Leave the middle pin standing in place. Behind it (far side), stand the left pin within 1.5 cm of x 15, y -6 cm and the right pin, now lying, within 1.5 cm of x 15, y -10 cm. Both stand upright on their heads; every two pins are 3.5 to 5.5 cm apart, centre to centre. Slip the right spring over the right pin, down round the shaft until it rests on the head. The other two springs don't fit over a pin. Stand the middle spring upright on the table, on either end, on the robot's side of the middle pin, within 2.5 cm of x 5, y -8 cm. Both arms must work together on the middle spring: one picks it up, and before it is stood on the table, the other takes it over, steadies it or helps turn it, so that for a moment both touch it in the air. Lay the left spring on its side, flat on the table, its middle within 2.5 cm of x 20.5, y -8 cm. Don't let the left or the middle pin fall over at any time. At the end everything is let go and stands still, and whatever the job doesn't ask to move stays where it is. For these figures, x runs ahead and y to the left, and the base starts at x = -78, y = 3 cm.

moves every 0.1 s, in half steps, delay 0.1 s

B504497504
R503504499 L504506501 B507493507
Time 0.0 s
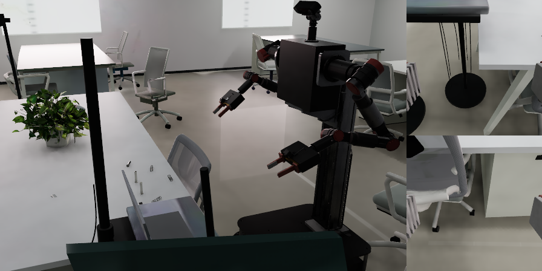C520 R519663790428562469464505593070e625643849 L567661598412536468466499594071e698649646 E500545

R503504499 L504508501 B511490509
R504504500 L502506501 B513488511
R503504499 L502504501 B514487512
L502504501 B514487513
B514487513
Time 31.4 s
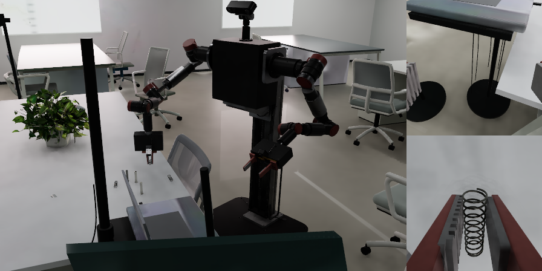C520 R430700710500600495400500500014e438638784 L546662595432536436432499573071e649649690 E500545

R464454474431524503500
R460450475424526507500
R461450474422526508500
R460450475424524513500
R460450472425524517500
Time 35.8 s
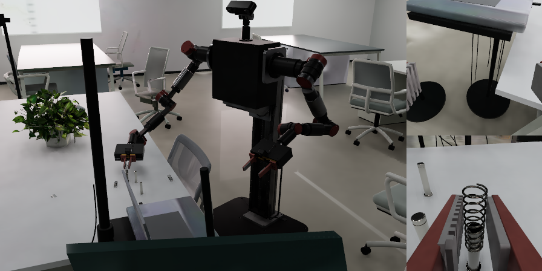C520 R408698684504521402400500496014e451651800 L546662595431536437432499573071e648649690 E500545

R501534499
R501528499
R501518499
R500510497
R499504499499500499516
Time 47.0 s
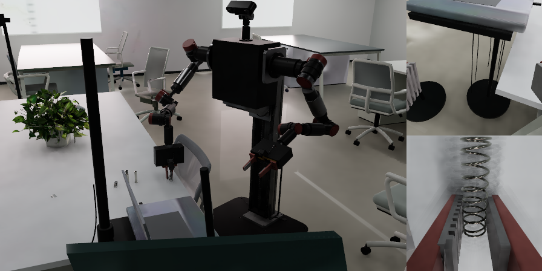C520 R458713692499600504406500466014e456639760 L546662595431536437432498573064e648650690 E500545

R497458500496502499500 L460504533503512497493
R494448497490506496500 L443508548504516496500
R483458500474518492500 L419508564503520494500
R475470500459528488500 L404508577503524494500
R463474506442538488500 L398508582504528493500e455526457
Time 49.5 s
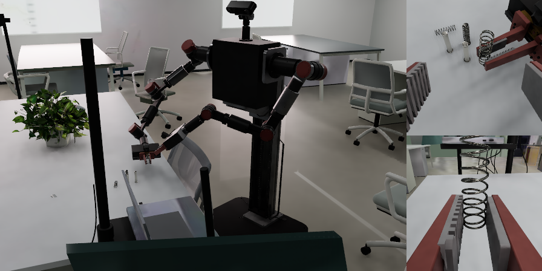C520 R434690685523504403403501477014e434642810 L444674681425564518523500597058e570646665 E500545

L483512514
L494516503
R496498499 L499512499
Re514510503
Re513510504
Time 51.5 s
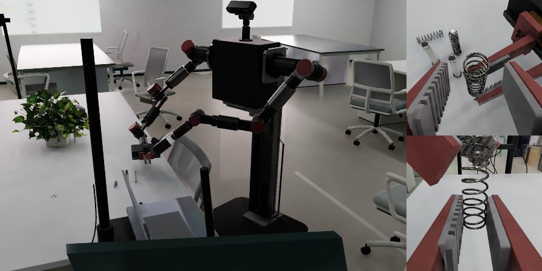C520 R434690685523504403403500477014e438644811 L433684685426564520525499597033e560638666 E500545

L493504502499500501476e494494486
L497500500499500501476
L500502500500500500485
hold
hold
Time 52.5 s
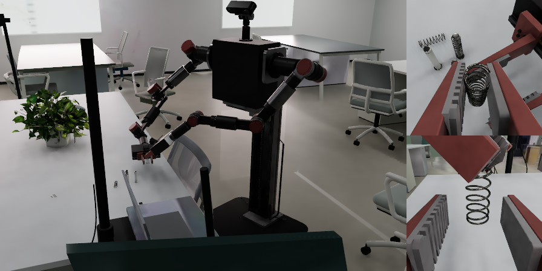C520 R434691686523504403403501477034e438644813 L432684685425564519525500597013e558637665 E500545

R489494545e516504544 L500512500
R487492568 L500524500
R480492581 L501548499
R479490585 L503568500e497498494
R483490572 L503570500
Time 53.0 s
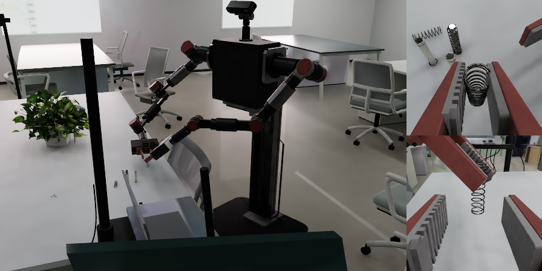C520 R430689703523505403403500477034e439643824 L432693685425564519525500597013e558636666 E500545

R485492558 L501564499
R491496538 L500548500
R495498523 L500536500
R499498510 L500524500
L499520501
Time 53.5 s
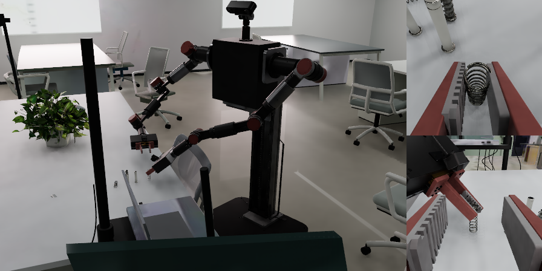C520 R428687712523505403403501477034e439640832 L433706685426564519524500597013e556634666 E500545

L499512501
L500508500
L500506500500500500518
L501502501500500500518
L500500500500500500511
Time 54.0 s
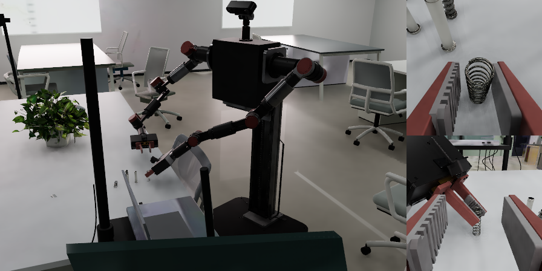C520 R428687712523505403403501477034e439639833 L432707685425564519525500597030e554632667 E500545

Le497496492
hold
hold
hold
hold
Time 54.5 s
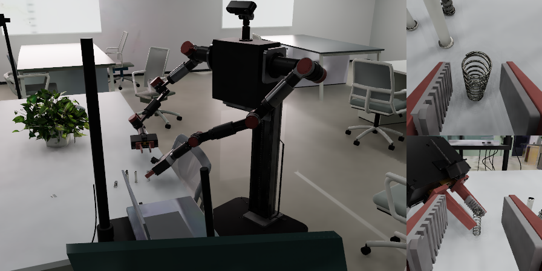C520 R428687712523505403403501477034e439639833 L432708685425564519525500597030e554632666 E500545

hold
hold
hold
hold
L507492498
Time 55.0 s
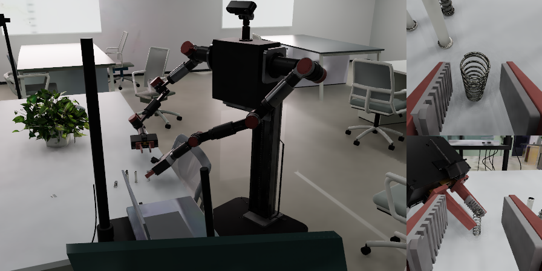C520 R428687712523505403403501477034e439639833 L432707685425564519525500597030e556634665 E500545

L514484497
L527476492
L537468488
L545458477
L547450465
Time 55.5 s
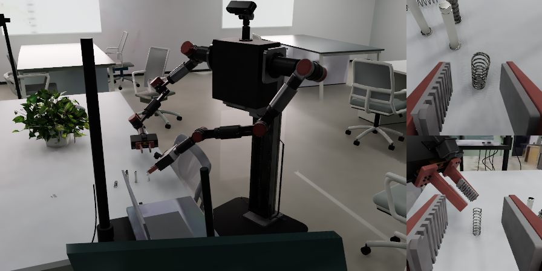C520 R428687712523505403403501477034e439639833 L439698682425563519525500597030e565641660 E500545

L549446458e552532481
L552442455e549528486
L543454464
L533462471
L522476480
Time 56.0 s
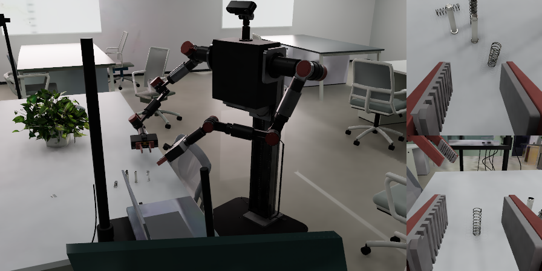C520 R428687712523505403403501477034e439639833 L451684672425564519525500597030e576648654 E500545

L514484488
L506494494e503504508
Le500504514
hold
hold
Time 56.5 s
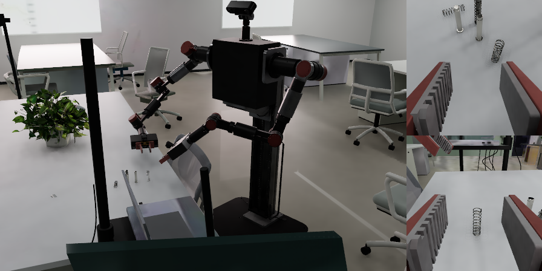C520 R428687712523505403403501477034e439639833 L452682671425564519525500597030e577648653 E500545

hold
hold
hold
hold
hold
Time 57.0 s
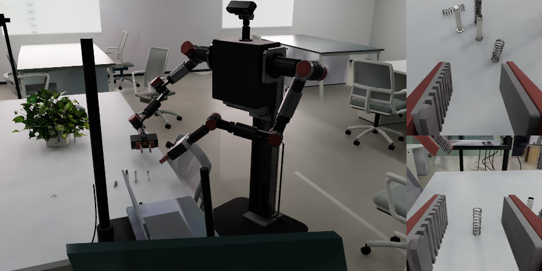C520 R428687712523505403403501477034e439639833 L452683671425564519525500597030e577648653 E500545

hold
hold
hold
hold
hold
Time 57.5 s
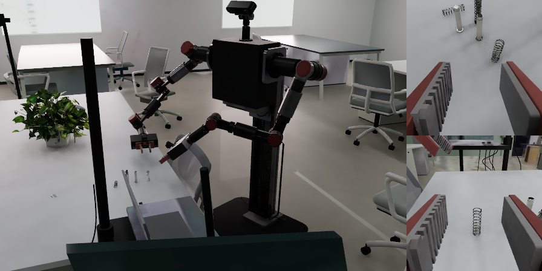C520 R428687712523505403403501477034e439639833 L452683671425564519525500597030e577648653 E500545

hold
hold
hold
hold
hold
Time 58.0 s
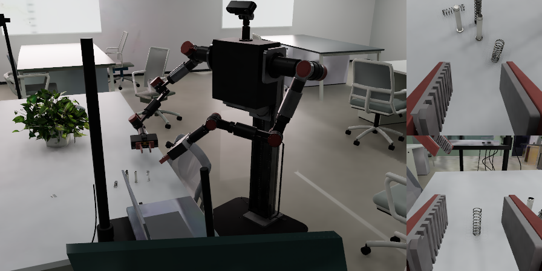C520 R428687712523505403403501477034e439639833 L452683671425564519525500597030e577648653 E500545

done
